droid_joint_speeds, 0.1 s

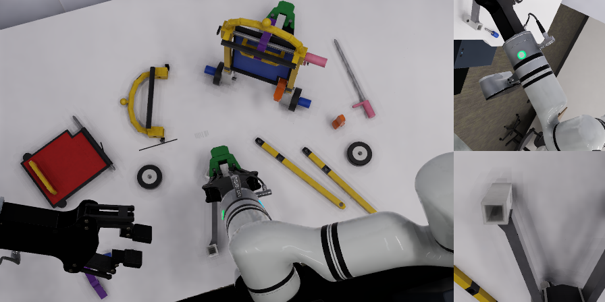R joints 60 127 -156 -61 15 69 -80, 355 -5 73, 53 0 -85, 0 100 0, 14. L joints -41 -76 112 47 -134 -108 -17, 247 132 368, -37 -86 -35, 43 -49 76, 37. Camera 163 50 978, 25 -7 -97, -27 -96 0

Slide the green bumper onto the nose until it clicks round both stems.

[0.00, 0.03, -0.01, 0.09, -0.01, -0.05, 0.00, 1.00, 0.00, 0.00, 0.00, 0.00, 0.00, 0.00, 0.00, 0.42]
